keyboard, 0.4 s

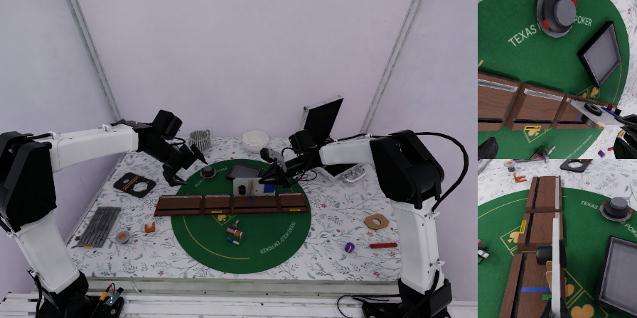R 78 565 549, -87 48 -4, -3 2 100, 6. L -150 518 543, 47 83 28, 71 -55 44, 94. Camera 655, 0 65 76, 100 0 0

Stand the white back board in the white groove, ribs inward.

R> r1 w1 e1 x6
